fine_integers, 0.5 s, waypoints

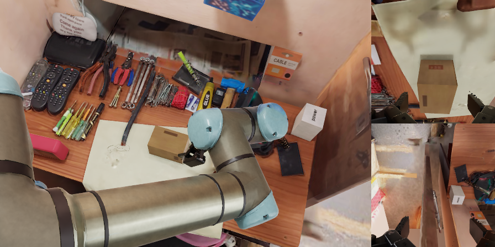R 371 -355 434, 49 2 -87, -3 100 1, 87. L 427 116 97, -2 58 -82, -100 -1 1, 87. Camera 131 18 909, 39 13 -91, 31 -95 0
37067,-35462,43366,-291,26314,240,8705,42689,11589,9747,-18849,18631,6075,8702

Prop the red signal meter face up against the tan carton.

37067,-35463,43367,-291,26314,240,8707,39428,29125,12021,-19158,18371,6129,8731
